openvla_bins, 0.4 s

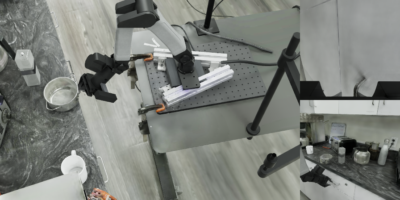R -285 -49 1542, -65 60 46, -67 -17 -72, 29. Camera 1334, 0 -54 -84

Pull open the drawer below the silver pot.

128 128 128 128 128 128 97
